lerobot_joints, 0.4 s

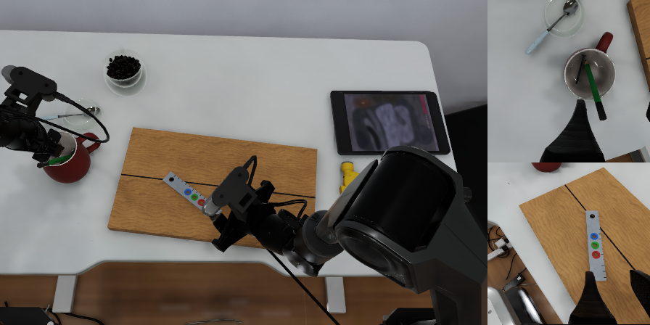R joints 56 123 -31 3 -39 1, 244 0 103, 43 54 -72, 78 -62 0, 45. L joints 6 101 -46 -8 24 37, 338 320 173, 25 -3 -97, -42 -90 -8, 60. Camera -10 -8 844, 42 -4 -91, -1 -100 4
{"right_j1.pos": 56.5, "right_j2.pos": 123.4, "right_j3.pos": -30.8, "right_j4.pos": 3.3, "right_j5.pos": -39.2, "right_j6.pos": 1.1, "right_grip.pos": 45, "left_j1.pos": 5.6, "left_j2.pos": 101.5, "left_j3.pos": -46.3, "left_j4.pos": -8.3, "left_j5.pos": 23.6, "left_j6.pos": 36.7, "left_grip.pos": 60}

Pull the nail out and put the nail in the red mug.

{"done": true}
